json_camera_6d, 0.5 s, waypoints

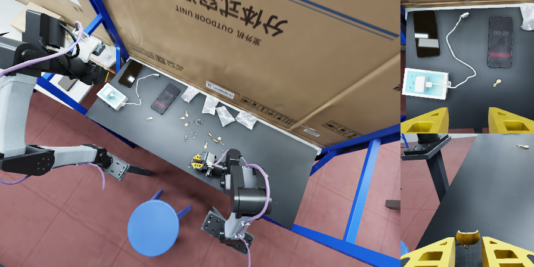R -26 128 819, -95 -21 25, 29 -88 37, 16. L -335 -205 604, 24 -16 96, 86 48 -13, 25. Camera 847, 1 -28 -96
{"right": {"position": [-0.026, 0.128, 0.819], "rotation": [-0.142, -0.425, -0.894, 0.292, -0.881, 0.373], "gripper": 0.016}, "left": {"position": [-0.335, -0.205, 0.604], "rotation": [0.442, -0.859, -0.258, 0.865, 0.485, -0.133], "gripper": 0.025}}

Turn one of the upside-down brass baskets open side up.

{"right": {"position": [-0.020, 0.099, 0.816], "rotation": [-0.125, -0.316, -0.940, 0.277, -0.921, 0.273], "gripper": 0.012}, "left": {"position": [-0.335, -0.205, 0.604], "rotation": [0.441, -0.857, -0.266, 0.865, 0.485, -0.128], "gripper": 0.026}}
